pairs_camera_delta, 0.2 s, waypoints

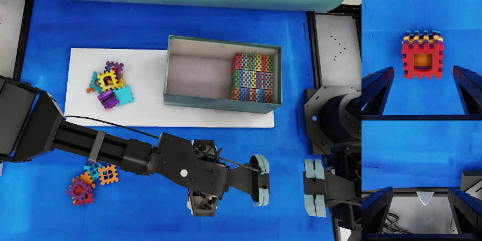R 324 141 531, -4 19 98, 2 -98 19, 58. L 42 132 571, -3 20 98, -2 98 -20, 61. Camera 655, 6 -19 -98

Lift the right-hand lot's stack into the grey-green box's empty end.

R: position x=+0 y=+0 z=+0 rotation rx=+0.0 ry=+0.0 rz=+0.0 grip=-1 | L: position x=-7 y=+7 z=+41 rotation rx=+0.2 ry=-0.8 rz=+0.2
